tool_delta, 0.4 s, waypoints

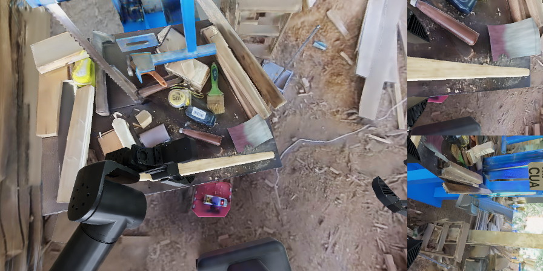R 455 558 78, -45 28 85, 89 2 47, 94. L -41 661 95, 50 86 9, 17 1 -99, 72. Camera 755, 0 96 26, 100 0 0

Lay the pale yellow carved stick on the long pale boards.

L482502568499500500499
